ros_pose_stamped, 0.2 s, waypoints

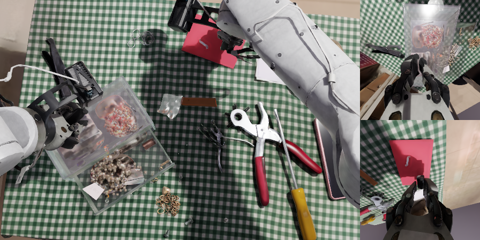R 556 -94 46, 16 4 -99, 95 -28 14, 17. L 342 186 104, 28 -32 -90, -76 -65 -1, 0. Camera 215 -13 941, 17 1 -99, 7 -100 0
right_pose: {position: {x: 0.5555, y: -0.0943, z: 0.0462}, orientation: {x: 0.795, y: 0.601, z: 0.076, w: 0.032}}
right_gripper: {position: 0.0166}
left_pose: {position: {x: 0.3424, y: 0.1856, z: 0.1041}, orientation: {x: 0.885, y: -0.410, z: 0.201, w: 0.090}}
left_gripper: {position: 0.0000}

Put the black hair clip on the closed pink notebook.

right_pose: {position: {x: 0.5564, y: -0.0948, z: 0.0403}, orientation: {x: 0.799, y: 0.595, z: 0.074, w: 0.032}}
right_gripper: {position: 0.0000}
left_pose: {position: {x: 0.3395, y: 0.1865, z: 0.1011}, orientation: {x: 0.886, y: -0.411, z: 0.196, w: 0.090}}
